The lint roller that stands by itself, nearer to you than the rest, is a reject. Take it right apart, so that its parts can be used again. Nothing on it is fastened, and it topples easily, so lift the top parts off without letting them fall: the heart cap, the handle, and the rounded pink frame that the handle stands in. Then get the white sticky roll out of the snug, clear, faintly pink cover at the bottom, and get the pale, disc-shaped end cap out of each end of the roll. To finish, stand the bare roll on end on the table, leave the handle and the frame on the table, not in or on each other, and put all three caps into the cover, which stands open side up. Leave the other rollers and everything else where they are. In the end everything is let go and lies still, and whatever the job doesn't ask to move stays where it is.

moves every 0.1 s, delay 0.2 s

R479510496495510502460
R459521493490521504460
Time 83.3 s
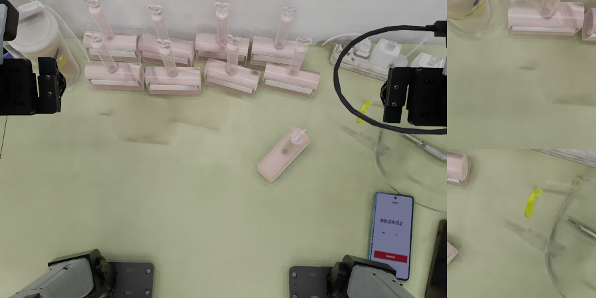C576 R572627306500588547600501498098 L435627309501589546600498500098

R443530489486530506460
R445533485484540506475
R452535485483546505484
R453536485482548504500
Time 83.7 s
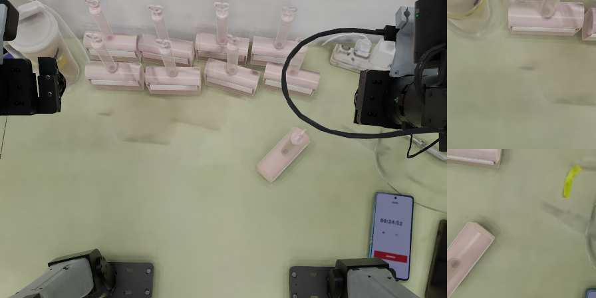C576 R555632304500592538599505489044 L435627309501589546600498500098

R453535484482549503500
R451533483483548503500
R469518488490537501500
R488506491495526501500
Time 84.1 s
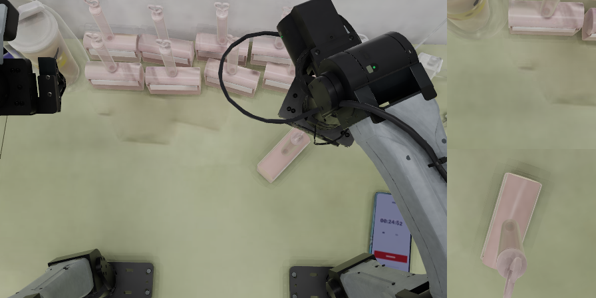C576 R536644301506598518588503453035 L435627309501589546600498500098

R501496493498516500500
R505494494499509500500
R505496494498505499500
R505497494498503499500
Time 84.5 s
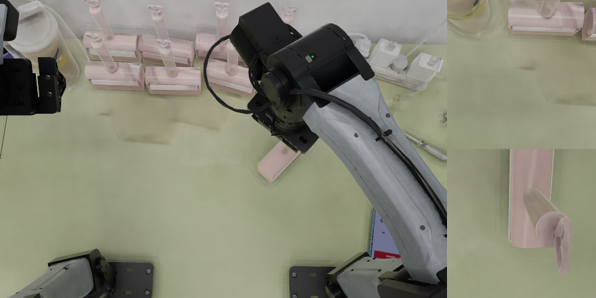C576 R529648300508599511575501434035 L435627309501589546600498500098

R504497495
R503498497
R501498498
hold
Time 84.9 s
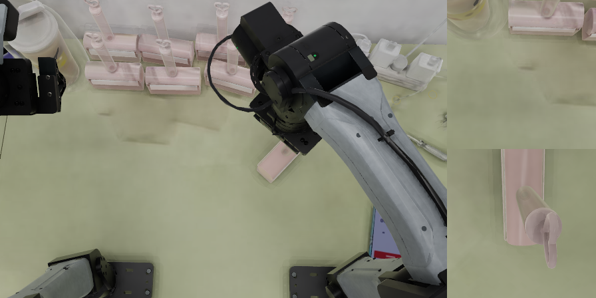C576 R529648299509599510573500431035 L435627309501589546600498500098

hold
hold
hold
R510511503500502500500
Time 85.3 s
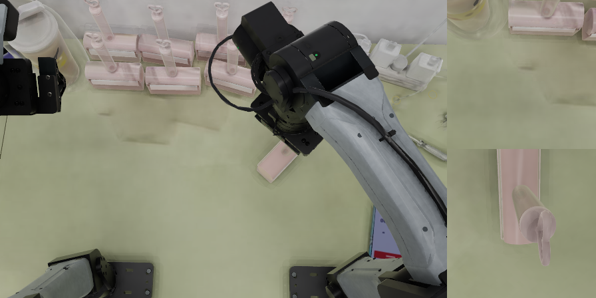C576 R530647299510599509573499431035 L435627309501589546600498500098

R519522505500503500500
R520532505500503500500
R512534506
R501523508503499501500
R496512508504498502500
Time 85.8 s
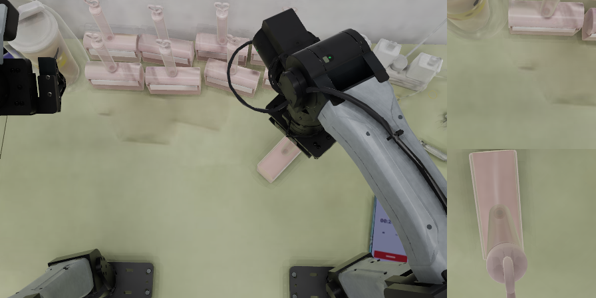C576 R536654298511599506568496427035 L435627309501589546600498500098

R496504508504498502500
R498503504503498501500
R499503502
R499503501
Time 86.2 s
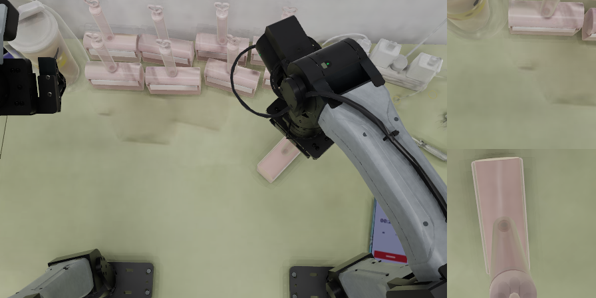C576 R536657300510599508568498427035 L435627309501589546600498500098

R500503501
R500502501
hold
hold
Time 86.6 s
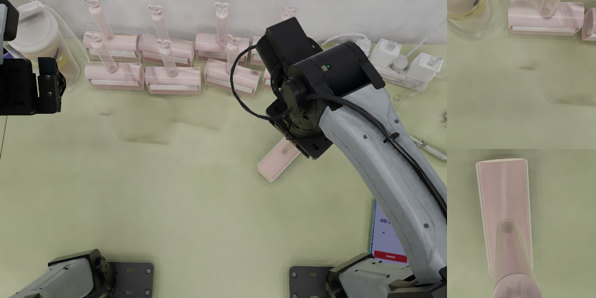C576 R536658300510599509569500428035 L435627309501589546600498500098

hold
hold
hold
R501500500500500500466 L500500500500500500460
R501500500500500500466 L500500500500500500460
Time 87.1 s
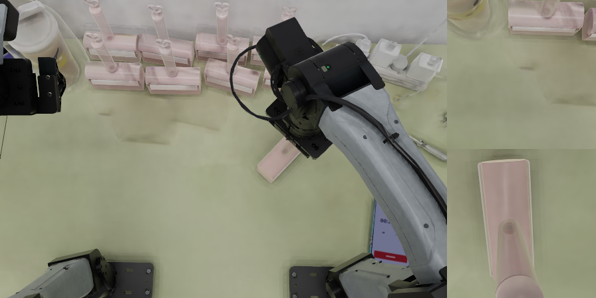C576 R536658300510599509569500428035 L435627309501589546600498500098

R500500500500500500487 L500500500500500500467
L500500500500500500487
L500500500500500500493
hold
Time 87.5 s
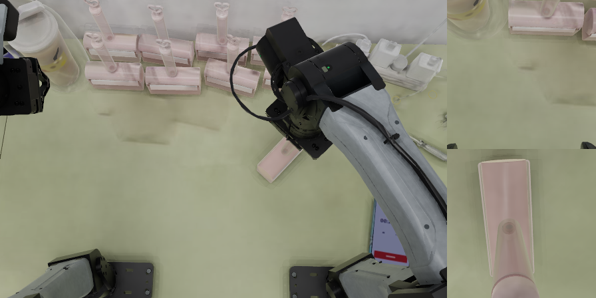C576 R536658300509599509570500428003 L435627309501589546600498500050

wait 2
R500497500 L505502499501501500500
R500494500 L509504498502502500500
R500489500 L529511492507507499500
R500484500 L547514488512511498500
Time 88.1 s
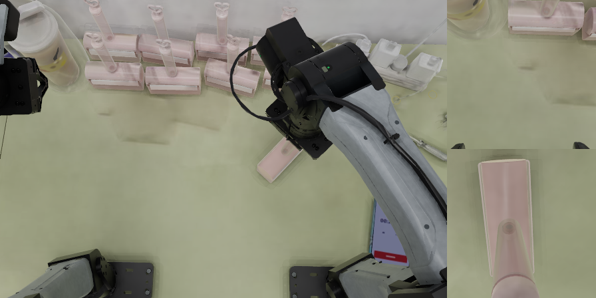C576 R536658300509599509570500428003 L435628309502589546600498500046

R507480501500502500498 L564517484518515497500
R515480502499504499498 L569516487522516496500
R535492504498508499498 L570517491523515494500
R553502508497512499498 L570517495523513493500
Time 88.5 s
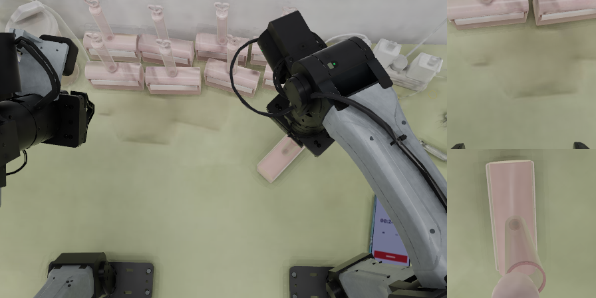C576 R536654301509599511569502428003 L453637302512585551598497482046

R559524508497512499498 L570516498524511493500
R554540508498510500498 L571514499525510492500
R544556510500507500498 L570512501525509490500
R538562516503506501498 L571509502525508488500
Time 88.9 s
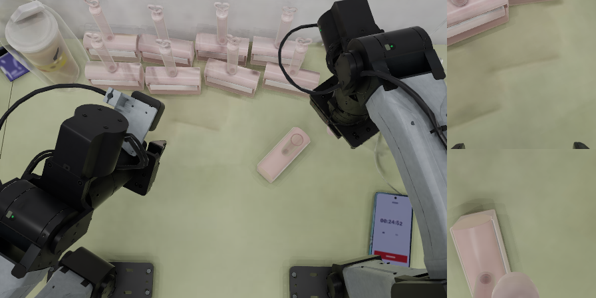C576 R554657303512599506556498417003 L478649294530576558589499455046

R534564521506505501498 L573507501525509487500
R534564525507506501498 L576505500525510486500
R525556525507504501498 L574506503523510487500
R517546523506502501498 L570503506522509486500
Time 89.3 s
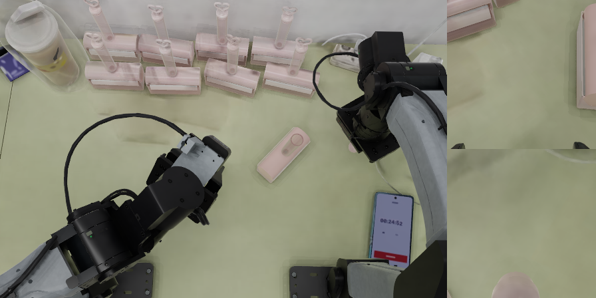C576 R568677302513599501547495412003 L501660288545563563578506438046

R507533520506500501498 L558499517518505486500
R502526517506499501498 L548495525515502485500
R500517512504499501498 L531487522511500487500
R499510509 L517482516508499489500
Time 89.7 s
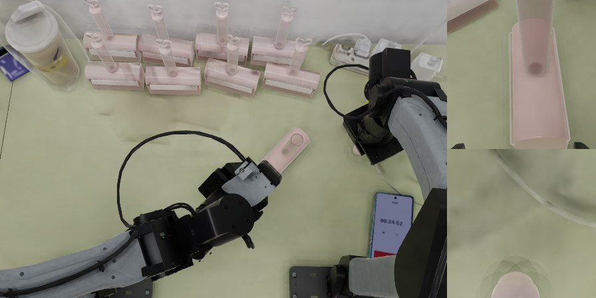C576 R574691305513599503543497410003 L521672288555554564570513430046

R498506507 L508479509506500491500
R498505505 L504484506505500494500
R498505502 L502489505503499496500
R498505501 L501492504502499497500
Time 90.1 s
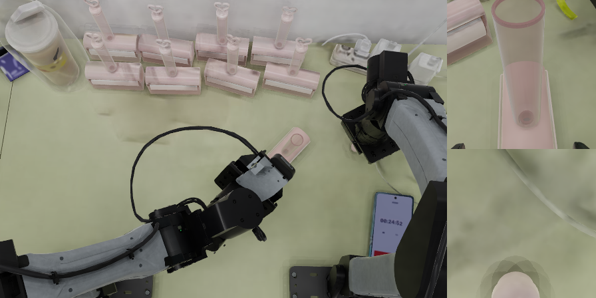C576 R574693307513599506544499410003 L526671292558545567571511431046

R498504501 L500494503
R499502501 L499495503
L499497501
L499497501
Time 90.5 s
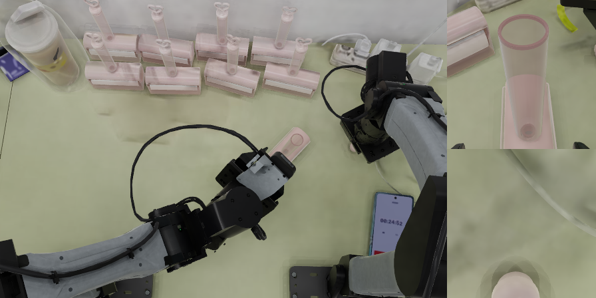C576 R574694307512599505544499410003 L527669292559543568572511431046

L500498500
hold
hold
hold
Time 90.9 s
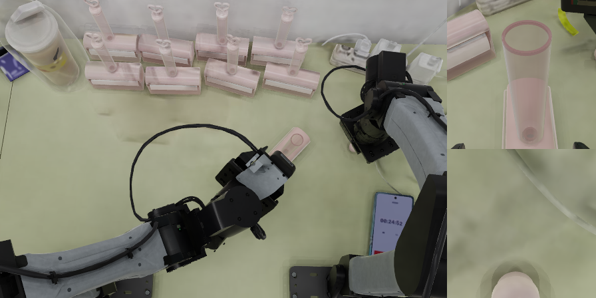C576 R573695307512599505544499410003 L527669293559542569572511431046

R500498501500500500528 L511505509
R500496501500500500528 L521512517498500498500
R500483501500500500519 L528516523
R500470501 L531514524498501497500
R500453500 L524502514499502496500
R500440496 L517495507500502495500
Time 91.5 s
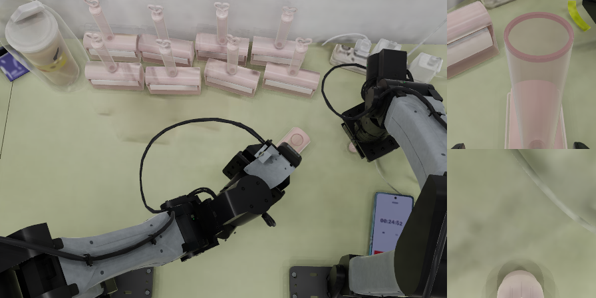C576 R574693308512599505544499410029 L530674298557545569573511433046

R499453492 L511494501500502496500
R499473488 L509497500500502498500
R498493484495500500500 L508499500
R498498487496500500500 L508499500
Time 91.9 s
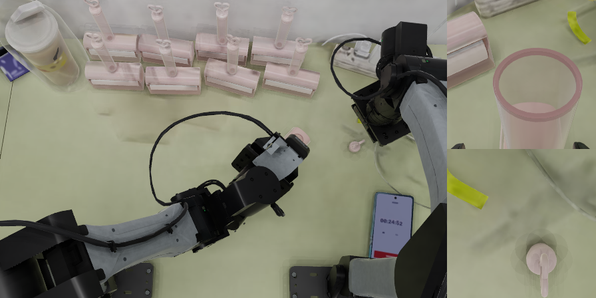C576 R574678311512599510544503410029 L534674300558543569574509433046

R499498492 L506501500
R500498493 L504503499
R500498494 L502503499
R500498496
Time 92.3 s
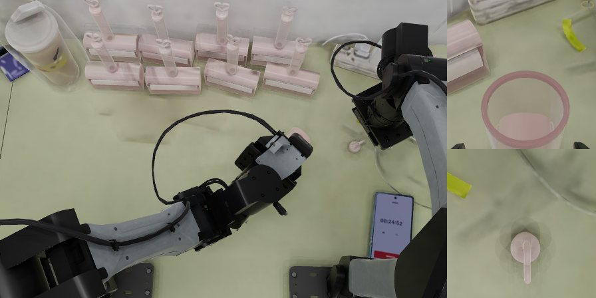C576 R574678309512599506544500410029 L535674301559542569573508432046

R500499497
R501500498
hold
hold
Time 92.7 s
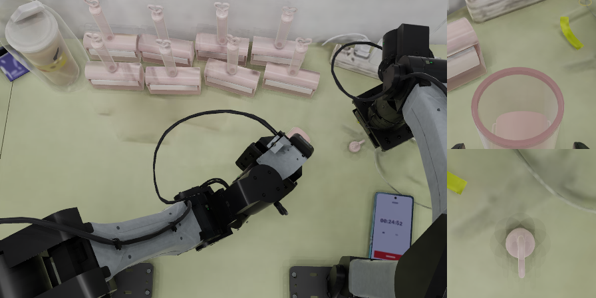C576 R574677308512599506544500410029 L536674301559542568573508432046

hold
hold
R500500501500500500523 L500500500500500500468
R500500501500500500523 L499500500500500500468
R500500501500500500512 L499500500500500500484
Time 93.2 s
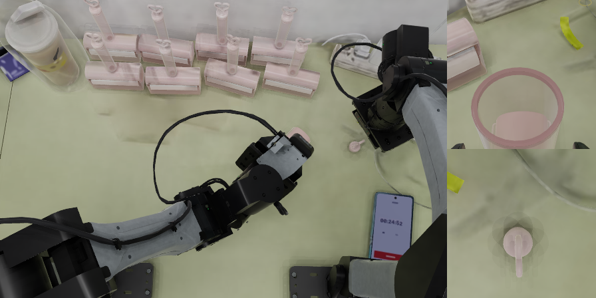C576 R574677308512599506544500410035 L536674301559542568573508432038

L500500500500500500495
L500500500500500500495
L500500500500500500495
L500497500500500500505
L500493499
L500488499
L500484499
L492481494494497501500
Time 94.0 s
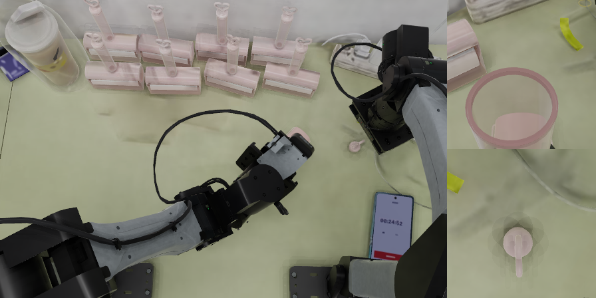C576 R574677308512599506544500410052 L536674301559543568573508432019

L485481489488494502500
L471491480476487504500
L458506473466481508500
L446522467457476512500
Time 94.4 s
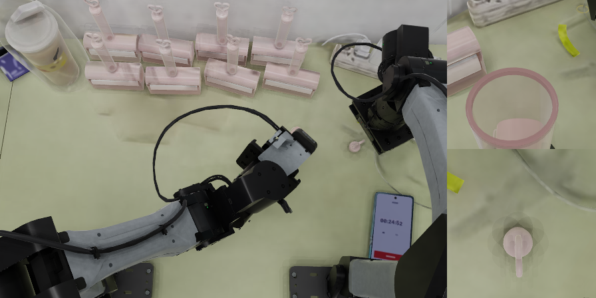C576 R574677308512599506544500410052 L535668299558546567574504433019

L437533463452474515500
R499500501 L433537459449474516500
R497500501500499500500 L432536456448473516500
R481499501499494502500 L437536459447472516500
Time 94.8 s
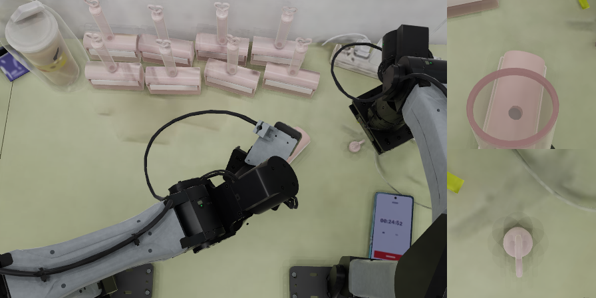C576 R574677308512599506544500410052 L526668292544571555585486450019

R465499502497489503500 L444535460447473515500
R441498504496482506500 L451539461447474515500
R426498504494479508500 L455540459446475515500
R424501499493480509500 L459536458447475514500
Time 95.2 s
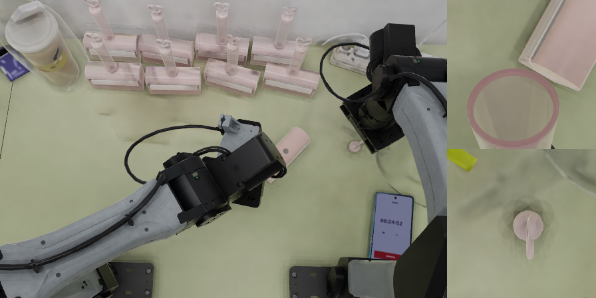C576 R567677308511599506552499414052 L512676285525594524596479482019

R427503494493482509500 L463530459448475512500
R444510483494490507500 L470525463456480510500
R456514476495495505500 L476522466464484508500
R475512480497500504500 L484519472475490506500
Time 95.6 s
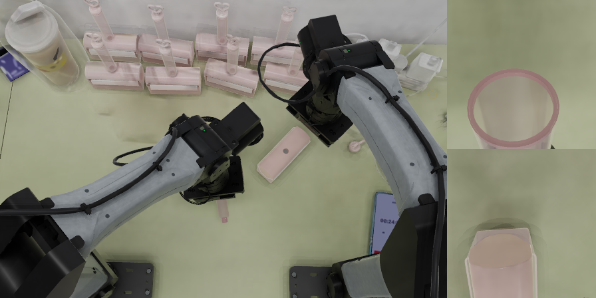C576 R544677309504600503571499430052 L502689279513598482598489515019

R488508487498502503500 L487519476483494505500
R495502497500503503500 L487513479488496505500
R496500499501502503500 L488508483491497505500
R497500499501502503500 L488502486493497504500
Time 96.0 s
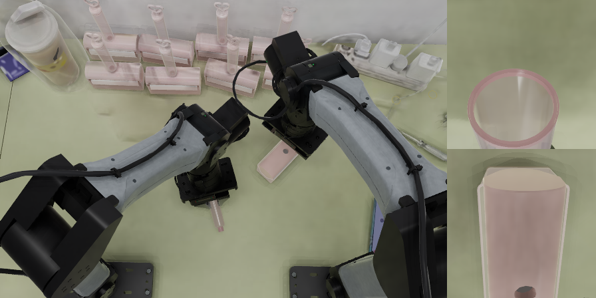C576 R536680304502600498574497433052 L499696275513593465597496525019

R497500499 L487502486493497505500
R498500498 L486502485493498506500
R499499498 L486501485493498506500
L487500486493498505500
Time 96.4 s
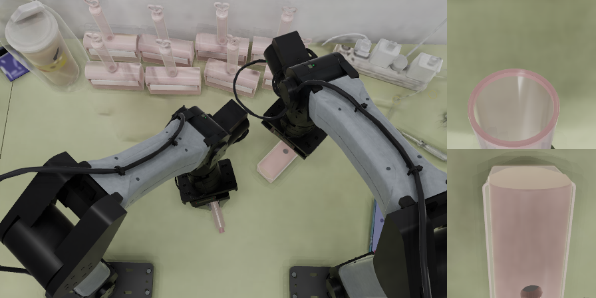C576 R535680304501600499573499432052 L500697275514592464597495525019

L490499489494498504500
L493499493496499503500
L497499496
L498500498
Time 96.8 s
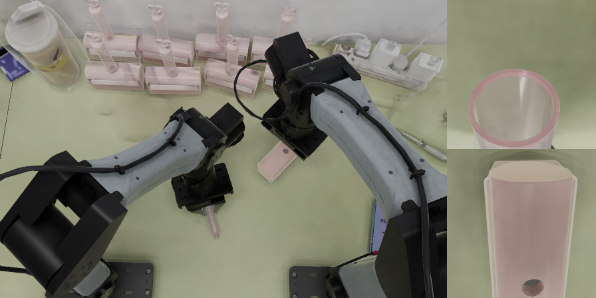C576 R535680304499600500573500432052 L497698272512591460596500527019

L500500499
hold
hold
R498510496 L501499500501500500515
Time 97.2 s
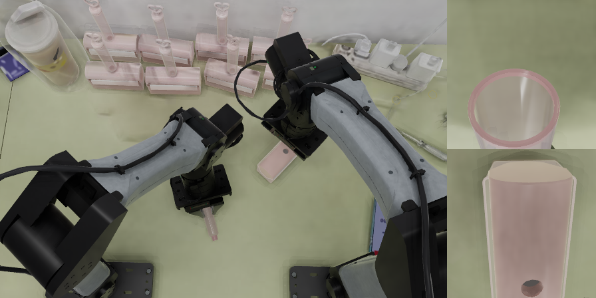C576 R535680304499600499573500432052 L496697271511590458596501528019

R497520492500502499500 L501499500501500500515
R497525492 L500488501507500502510
R496524498 L500477502513501503500
R495514504 L500460503523501506500
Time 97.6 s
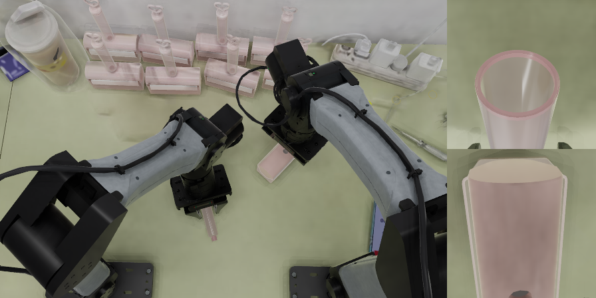C576 R536684301500600498572498430052 L496697271511590458596502528033

R496507506 L499447506530500508500
R496504505 L498459508524498506500
R497503502 L497476511516497505500
R498503501 L494493511508496505500
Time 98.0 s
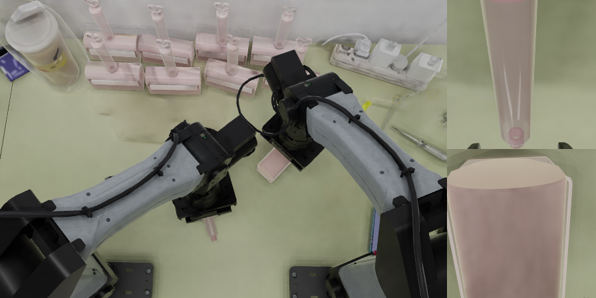C576 R535688301499600499571500429052 L498686269507597475597500525033

R498503500 L496497509505498503500
R499503500 L500497508505499501500
R500503500 L502497508504500500500
R501503500 L502497507504500500500
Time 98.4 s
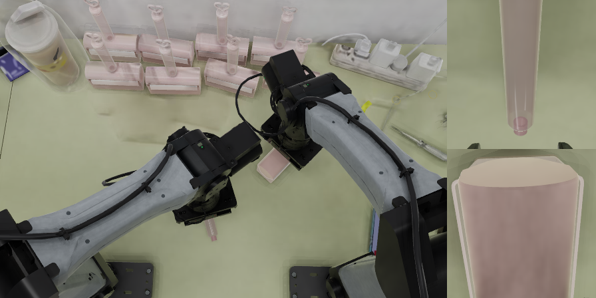C576 R534688302499600500571501430052 L496683270503598482596502527033

L503497506503500499500
L502498503
L502499502
L502499501
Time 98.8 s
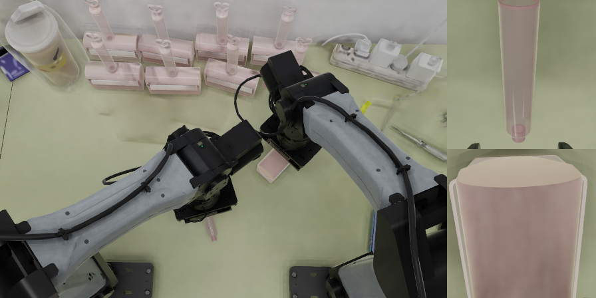C576 R534688301500600499571500430052 L496683272502599485596502528033

L502499501
L502499501
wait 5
R500500500500500501479
R500500500500500501479
